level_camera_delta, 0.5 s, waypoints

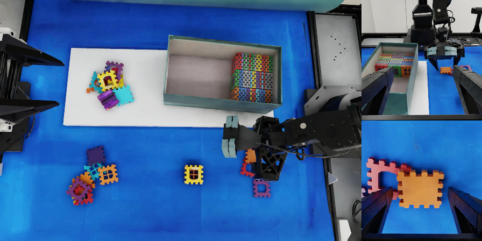R 237 638 35, -4 99 -14, 15 14 98, 58. L -178 358 129, 100 -2 -1, -2 -2 -100, 61. Camera 655, 6 98 20, 100 -6 0

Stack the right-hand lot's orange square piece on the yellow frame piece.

R499501501499499500481 L500500500
